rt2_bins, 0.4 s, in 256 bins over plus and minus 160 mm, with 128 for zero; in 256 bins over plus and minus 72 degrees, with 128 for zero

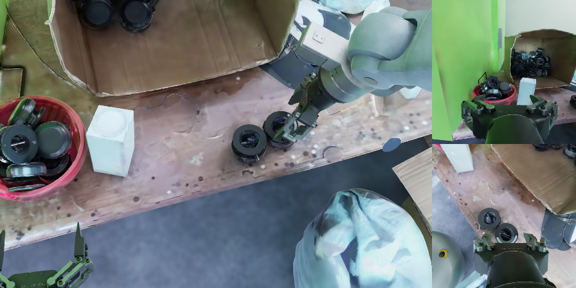R 560 -192 56, 22 30 -93, 81 -58 0, 76. L 425 215 154, 96 -12 -24, -12 -99 1, 103. Camera 99 39 953, 44 -11 -89, -23 -97 0

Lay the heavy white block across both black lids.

0 128 129 130 128 128 128 67 128 128 128 128 128 128 0
